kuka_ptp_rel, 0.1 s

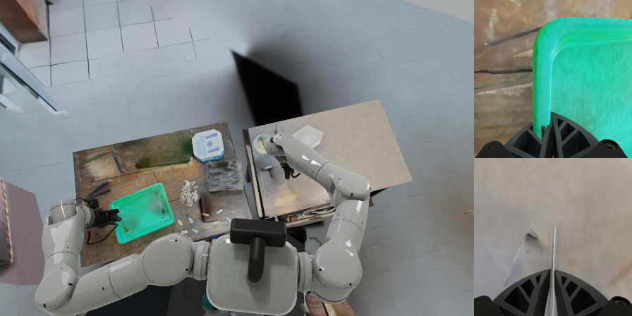R joints -24 -66 -6 -69 159 -55 -82, 443 -165 24, -2 -34 -94, -100 5 1, 4. L joints 167 -27 -137 -83 -81 58 -27, 144 534 50, 18 -33 -93, 44 -82 38, 2. Camera -37 48 1327, 36 2 -93, 10 -99 1

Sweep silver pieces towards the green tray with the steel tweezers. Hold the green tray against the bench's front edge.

R: PTP_REL {A1 0.05, A2 0.03, A3 -0.02, A4 -0.10, A5 -0.01, A6 -0.07, A7 -0.08}
R: GRIP(0.0)
L: PTP_REL {A1 -0.03, A2 0.05, A3 0.04, A4 0.07, A5 -0.01, A6 -0.02, A7 -0.02}
L: GRIP(0.0)
